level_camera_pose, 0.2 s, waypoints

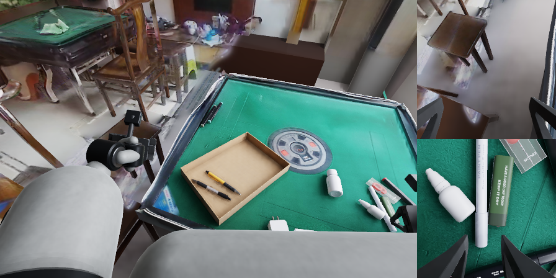R 516 563 230, 3 93 36, 100 0 -7, 33. L -245 501 465, -13 66 74, 98 20 -1, 89. Base. Camera 605, -1 72 70, 100 1 0
R629641307503593536600500493033 L439625366487566574598520499089 B500500500

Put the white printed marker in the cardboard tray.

R628646307502594534600500493033 L439625366488565575598519499089 B500500499
